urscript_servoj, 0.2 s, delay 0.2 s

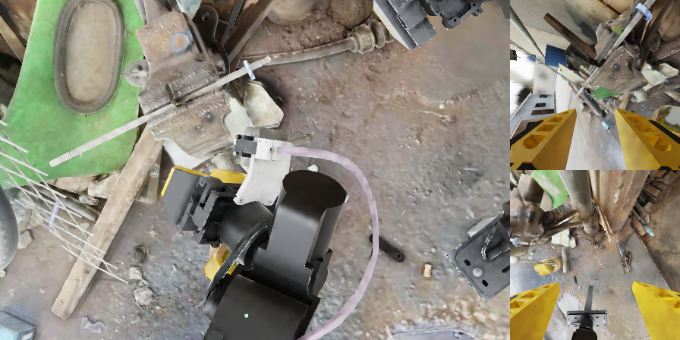R joints -13 77 97 -83 -5 -11, 278 -298 689, 47 -1 -88, 0 -100 1, 94. L joints -61 85 70 -41 -58 16, 290 23 629, 89 16 -43, -32 -44 -84, 50. Camera 112 -94 1275, 22 9 -97, -60 -77 -21
servoj([-0.2312, 1.3447, 1.6957, -1.4441, -0.0872, -0.1996]) # right
rq_move(0) # right
servoj([-1.0633, 1.4800, 1.2185, -0.7109, -1.0119, 0.2865]) # left
rq_move(119) # left

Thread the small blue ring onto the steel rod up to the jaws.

servoj([-1.1689, 1.6428, 1.1545, -0.2855, -1.1942, 0.7720]) # left
rq_move(120) # left
